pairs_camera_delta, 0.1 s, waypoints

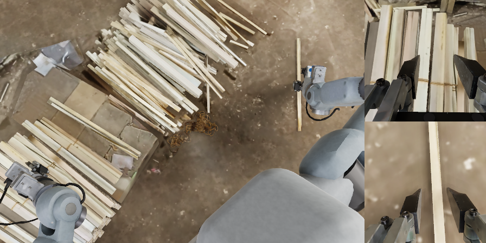R 473 -155 1521, 4 -24 97, 100 7 -2, 32. L -453 138 1067, -61 -18 77, 53 -82 23, 41. Camera 1437, 0 -28 -96

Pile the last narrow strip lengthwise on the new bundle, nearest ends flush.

R: position x=+2 y=+2 z=+5 rotation rx=-0.4 ry=+0.1 rz=-0.1 grip=-1 | L: position x=+0 y=+0 z=+0 rotation rx=+0.0 ry=-0.1 rz=+0.0 grip=+1
